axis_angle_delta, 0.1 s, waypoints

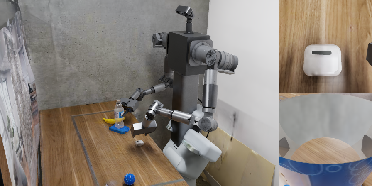R 472 -107 131, 74 60 -30, 63 -78 0, 66. L 408 147 72, -1 -63 -78, -100 1 0, 79. Camera 996 1732 989, -33 -88 -34, -94 35 0

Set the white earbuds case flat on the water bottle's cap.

right position: 0.0 0.0 0.0; rotation: -0.91 0.36 -0.19 0.4; gripper: 6.1
left position: 0.0 1.0 0.1; rotation: 0.82 0.25 -0.52 1.6; gripper: 8.0
